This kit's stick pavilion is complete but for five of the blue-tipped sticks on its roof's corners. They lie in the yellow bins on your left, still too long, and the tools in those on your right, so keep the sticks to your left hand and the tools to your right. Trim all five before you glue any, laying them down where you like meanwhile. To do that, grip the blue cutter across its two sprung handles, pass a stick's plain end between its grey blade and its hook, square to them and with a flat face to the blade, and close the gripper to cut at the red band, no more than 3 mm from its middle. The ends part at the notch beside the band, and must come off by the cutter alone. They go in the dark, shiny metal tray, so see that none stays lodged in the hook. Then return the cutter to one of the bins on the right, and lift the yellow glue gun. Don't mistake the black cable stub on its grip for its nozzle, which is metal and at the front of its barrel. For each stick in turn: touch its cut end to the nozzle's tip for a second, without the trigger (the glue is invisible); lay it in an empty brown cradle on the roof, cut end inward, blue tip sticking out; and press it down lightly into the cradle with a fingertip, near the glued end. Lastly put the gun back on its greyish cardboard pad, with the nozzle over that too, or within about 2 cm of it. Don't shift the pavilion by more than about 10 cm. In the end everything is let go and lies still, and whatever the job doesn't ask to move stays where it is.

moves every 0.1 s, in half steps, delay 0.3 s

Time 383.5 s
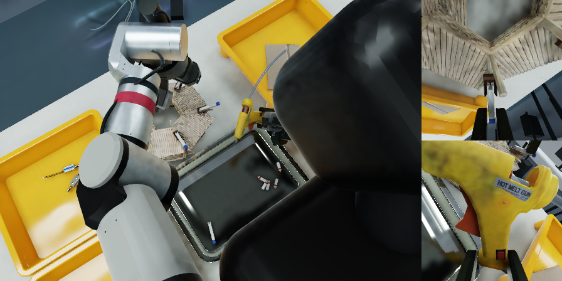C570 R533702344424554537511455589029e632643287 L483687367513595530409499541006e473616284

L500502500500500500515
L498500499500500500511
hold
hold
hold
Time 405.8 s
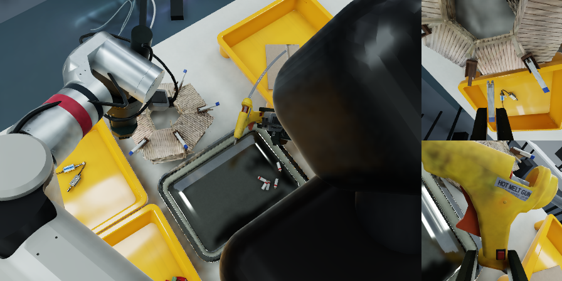C570 R533702344424554537511455589029e632643287 L447680333472596503524510403006e449593273

L496500512500506503495e507502507
hold
hold
hold
hold
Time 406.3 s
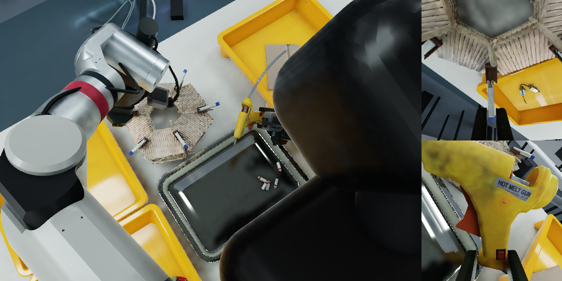C570 R533702344424554537511455589029e632643287 L445682340467594505505508400006e455594279

L500506500
L499514502
L498518499
L498516499499502502495
L498514499
L500514497
L500510497
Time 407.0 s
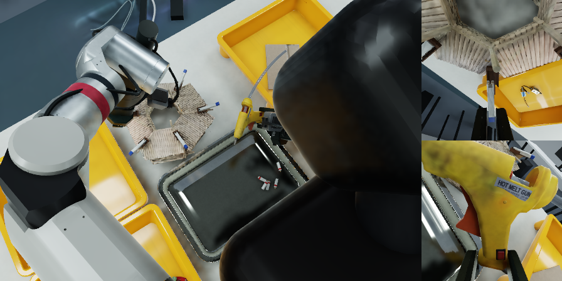C570 R533702344424554537511455589029e632643287 L445684341467594506505508400006e456596279

L500510497
L501510498
L500508497
L498506499
L498506499
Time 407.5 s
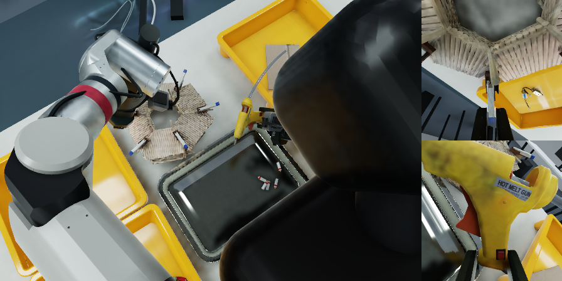C570 R533702344424554537511455589029e632643287 L445686340466594506504508400006e456597279

L500504497498500499515
L500502497498500499515
L500502497500500500511
hold
hold
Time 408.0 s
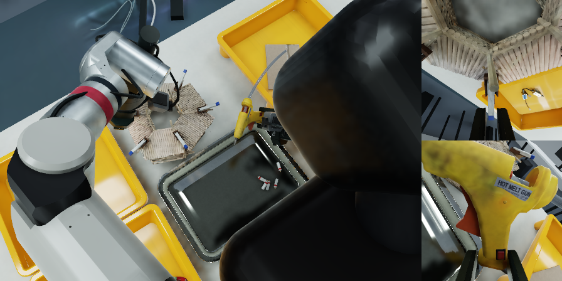C570 R533702344424554537511455589029e632643287 L445687340467594506504508400014e456598279

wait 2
L500488500
L500476500
L500474503
L502486504
L502494504
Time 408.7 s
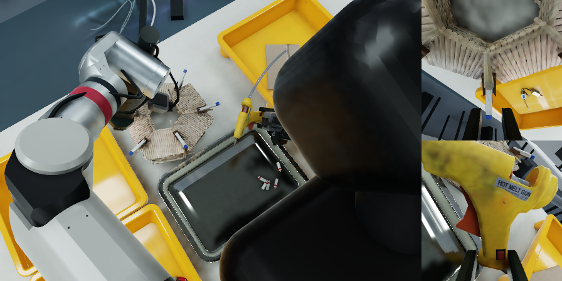C570 R533702344424554537511455589029e632643287 L445686340466594506504508400019e456597279

L502498501
L500498503
L500496503
L500496503
hold
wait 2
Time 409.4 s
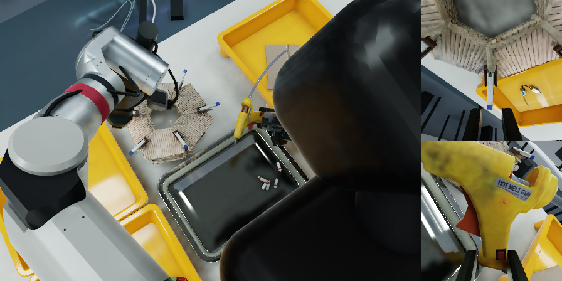C570 R533702344424554537511455589029e632643287 L445684340466594506504508400019e455596279

L510504500502496497500e500508497
L530514496504486491500e494524491
L546524491509474484500e491546481
L551524490514466480500e488558472
L539518491514460480500e489558468
L520510489512462484500e492550470
L509506491509474491500e493532478
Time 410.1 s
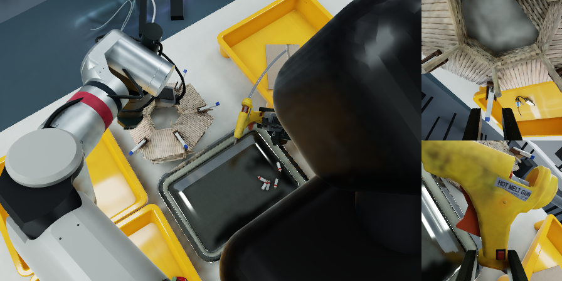C570 R533702344424554537511455589029e632643287 L451686340473596507519513403019e454601277

L503504495503490495500e497514490
hold
hold
hold
hold
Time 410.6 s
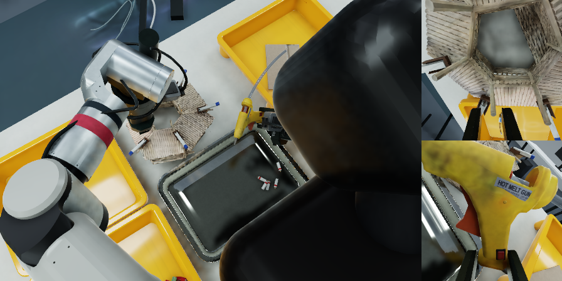C570 R533702344424554537511455589029e632643287 L455687338480598510541517411019e452610271

hold
L498502499
L497504500
L497506500
L500506500
L503506500
L500506500
L500506500
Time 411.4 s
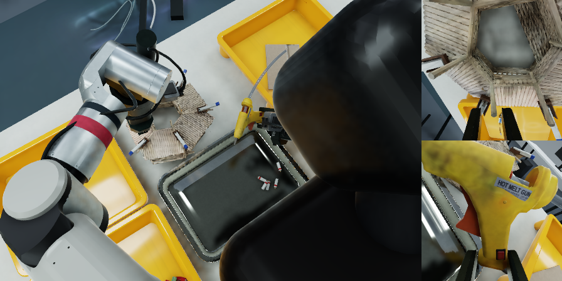C570 R533702344424554537511455589029e632643287 L455688338480598509542517411019e452610271

L500506500
L501506498
L501506498
L503506500
L503506500
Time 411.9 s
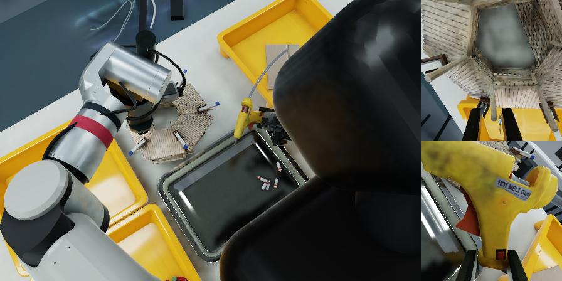C570 R533702344424554537511455589029e632643287 L454689338480598509542517411019e453611271

L504506498
L504504498
L504504498
L504506498
L504506498
L504504498
L504504498
L504506498
L504506498
L504504498
L504504498
L504504498
L504502498
L504502498
L506500499
L506498499
L503488500
L503478500
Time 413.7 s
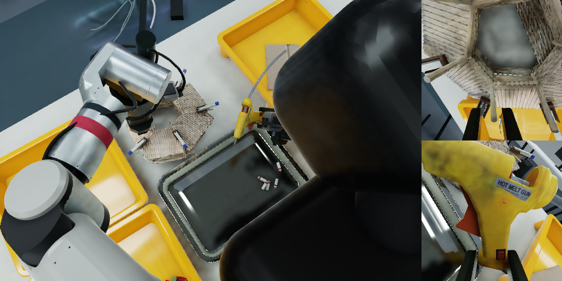C570 R533702344424554537511455589029e632643287 L454689338480598509542517411019e453611271

L500482503
L500492503
hold
hold
hold
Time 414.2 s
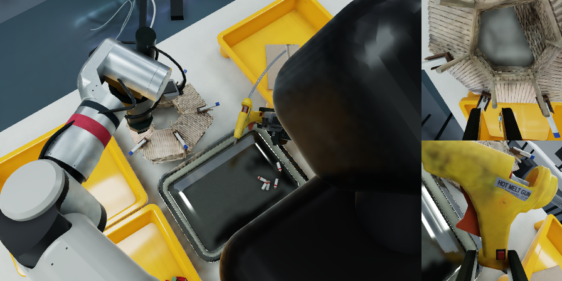C570 R533702344424554537511455589029e632643287 L455686338480598509542517411019e451609270

hold
L502490494e495498494
L497466476498500496500e479496478
L489436453499498494500e461492455
L478412441e452486439
L470404435502500501500e455484436
L468414441502500504500e464484443
L477444459501500506500e478488462
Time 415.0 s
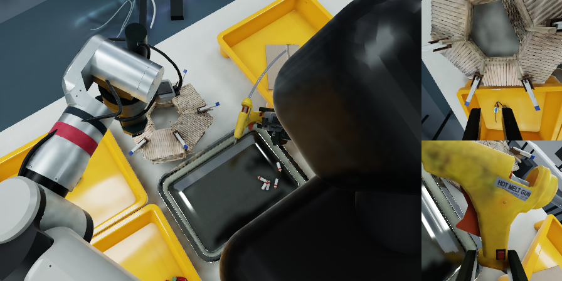C570 R533702344424554537511455589029e632643287 L453676331482598508542515411020e447608265

L493480483e492496484
L501498496
hold
hold
hold
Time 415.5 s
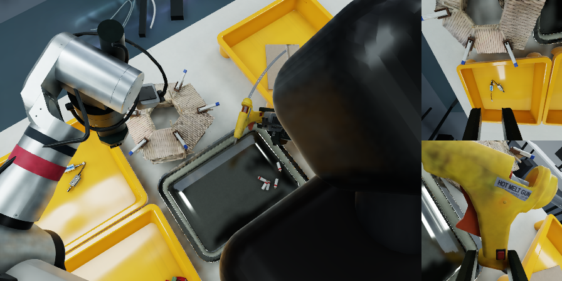C570 R533702344424554537511455589029e632643287 L448661321480597509542517411020e440605255

L498502499500500500540
L498502499500500500540
L500500500500500500530
L502500501500500500511
hold
hold
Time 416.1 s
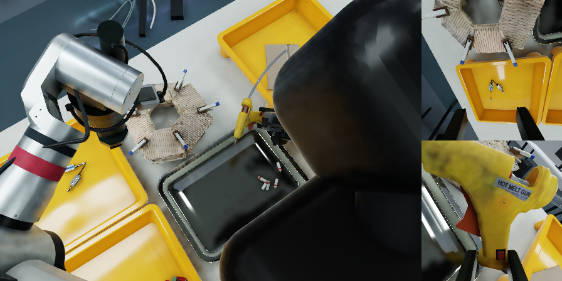C570 R533702344424554537511455589029e632643287 L448661321480597509542517411056e440605255

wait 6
R496498499500498500490e499502504
R484496501500492497490e502500528
R473494503498484496490e502498563
R467490509499478494490e503490593
R471492516499474487490e501480613
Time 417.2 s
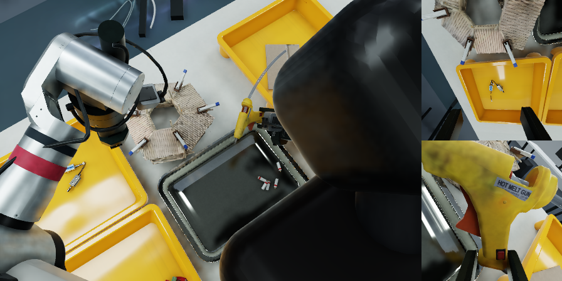C570 R533702344424555536510455589029e632642289 L448661321480597509542517411063e440605255

R481492533504474481490e496466627
R496490554507480476490e491450633
R515486576511486471490e488432631
R530476600515492469490e488416621
R543466619518500468490e487406606
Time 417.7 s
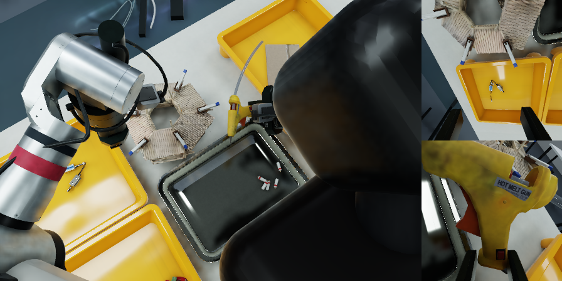C570 R528701348426564521488456589029e632637314 L448661321480597509542517411063e440605255

R552454627521508471490e489402585
R554444624522512476490e491406565
R551442612521514481490e493418544
R542450586516514484490e495438528
R525468552510508493490e497464515
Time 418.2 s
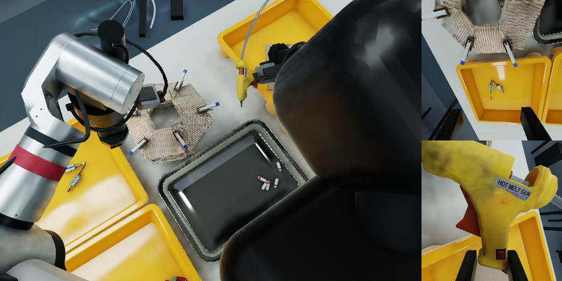C570 R538693376445578530475450583029e630616341 L448661321480597509542517411063e440605255

R509486521e499486504
R503498507
hold
hold
hold
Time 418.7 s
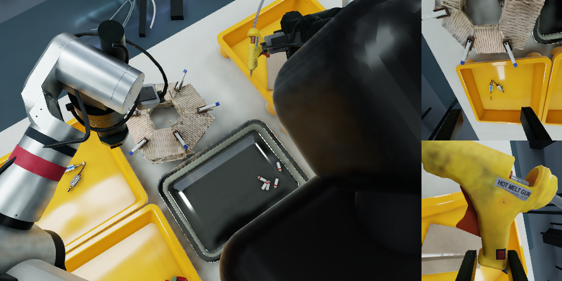C570 R545684390454579541477445580029e629604347 L448661321480597509542517411063e440605255

R504504505500502497490e496500502
R514518515497504490490e490506503
R529538525494506484490e484514506
R540552533492510480490e476518510
R550564533488512475490e468520511
R552568530484512471490e459524513
R554566524479510471490e454524514
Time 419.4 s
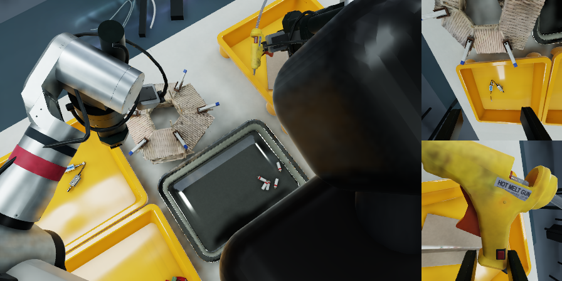C570 R550690394463584540475449582029e626606348 L448661321480597509542517411063e440605255

R550560516478508472490e451520514
R544552507477508474490e446518514
R533540501477506477490e445516512
R522528496477502481490e448512512
R513518495478500487490e451508510
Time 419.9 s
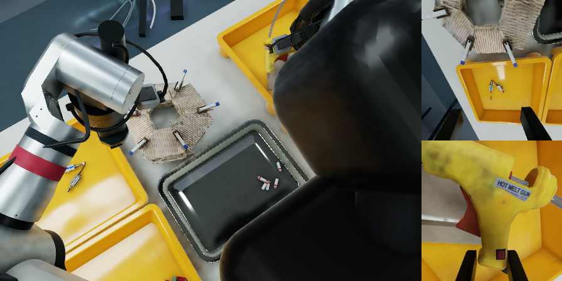C570 R564707400489596527472471592029e616611351 L448661321480597509542517411063e440605255

R508510496483502490490e461504507
R504504498489502495490e469502505
R500502497492500497490e483500503
Re492502501
hold
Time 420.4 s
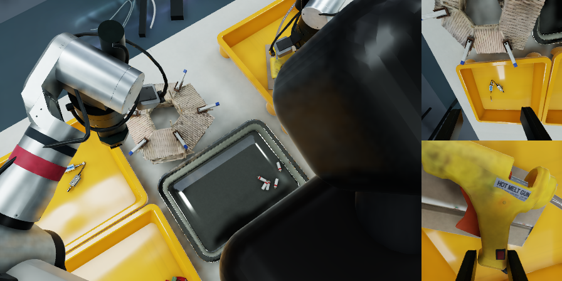C570 R569713399503600508471493595029e604614353 L448661321480597509542517411063e440605255

hold
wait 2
R500510500
R500520500
R500524500
R501520498
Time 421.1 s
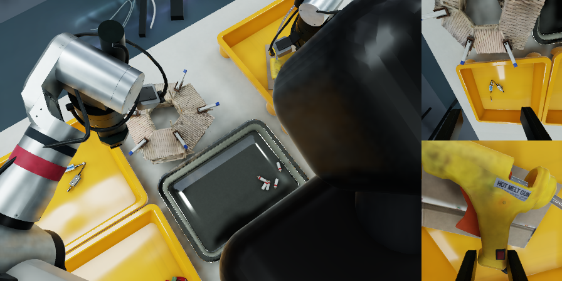C570 R569713399504600506471496596029e602614353 L448661321480597509542517411063e440605255

R501514498
R501512498
R501508498
R501506498
R501504498500500500535
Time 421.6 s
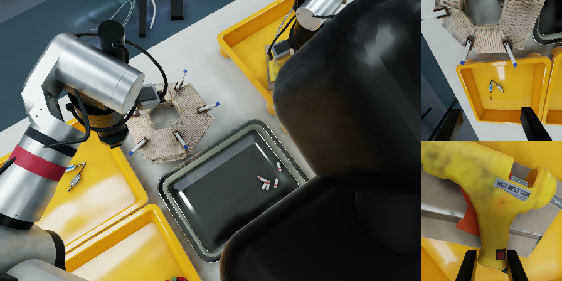C570 R569717399504600506471496595029e599617353 L448661321480597509542517411063e440605255

R501502498500500500535
R500502497500500500529
R502502497500500500510
hold
hold
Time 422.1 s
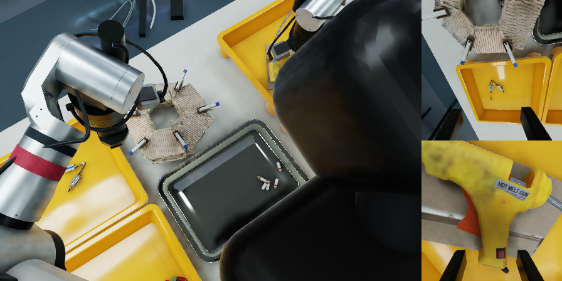C570 R569718399504600506471496595057e599618352 L448661321480597509542517411063e440605255

hold
hold
R500488500
R500476500
R502470501
R499468502
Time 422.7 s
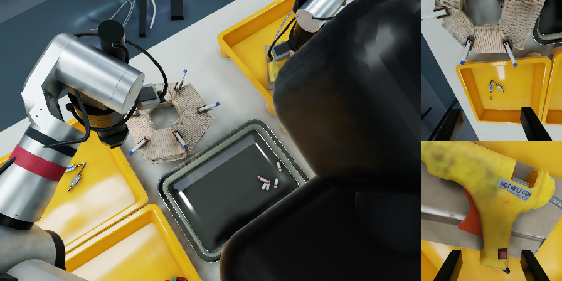C570 R569718398504600506471496595062e599617352 L448661321480597509542517411063e440605255

R496468502e511470513
R495470504e507470510
R498482503
R497494500
hold
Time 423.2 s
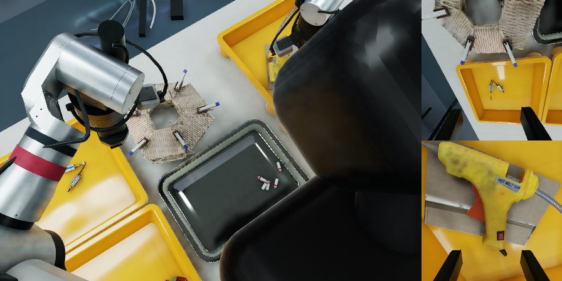C570 R570711398504600506471496596062e603612354 L448661321480597509542517411063e440605255

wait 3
R500498493e506498499
R506494475493504503500e525498496
R518486457489506505500e549498490
R527472448488506506500e566492486
R533456450489504505500e574486481
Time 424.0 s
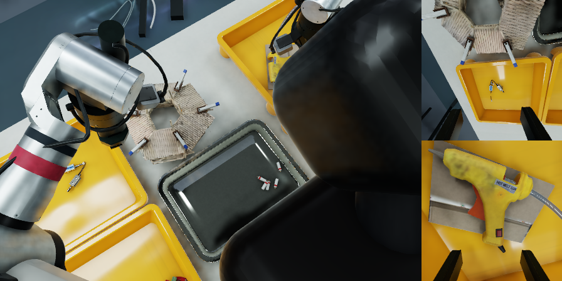C570 R569709397503600505471496596062e605610354 L448661321480597509542517411063e440605255

R536440459495504504500e574478479
R535434468e571472476
R533434474503498500500e558470480
R527446482504496498500e543474484
R519466491e524482490
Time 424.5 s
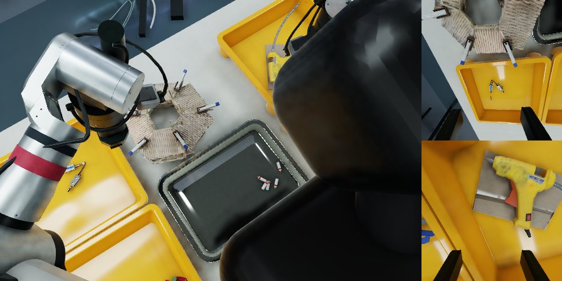C570 R576698385499600497475503597062e621607351 L448661321480597509542517411063e440605255

R508486499e510494497
R503496500
hold
hold
hold
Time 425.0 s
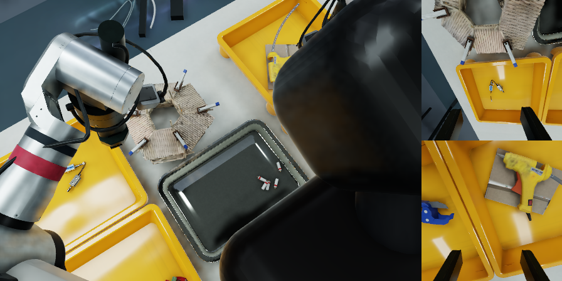C570 R580689382500600498474502597062e629602347 L448661321480597509542517411063e440605255

hold
R505496493502498497500e506500495
R512484484508496496500e520500485
R518474478513494495500e533500477
R519476484512496494500e528498481
R509490491e511498491
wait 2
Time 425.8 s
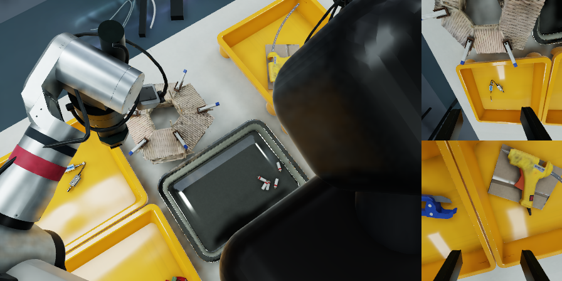C570 R583685379504600505471496596062e633602345 L448661321480597509542517411063e440605255

hold
hold
hold
hold
hold
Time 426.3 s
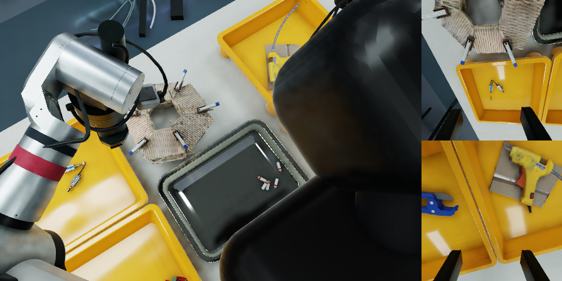C570 R584685378504600506471495596062e634602344 L448661321480597509542517411063e440605255

hold
hold
hold
hold
hold
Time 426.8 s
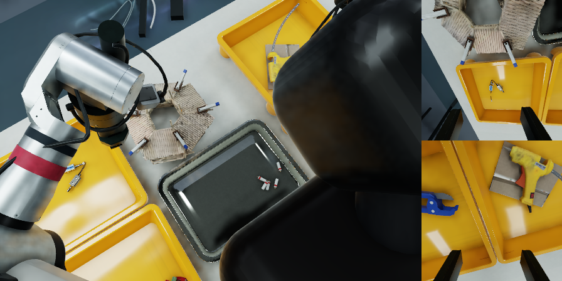C570 R584685378504600506471495596062e634602344 L448661321480597509542517411063e440605255

hold
hold
hold
hold
hold
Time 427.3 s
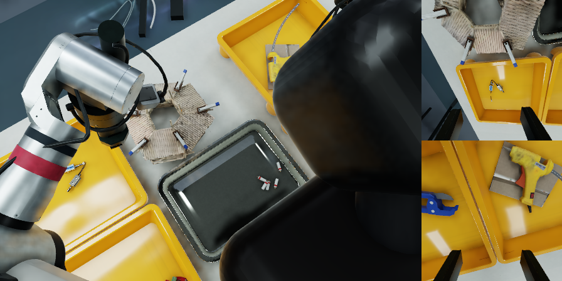C570 R584685378504600506471495596062e634602344 L448661321480597509542517411063e440605255

done
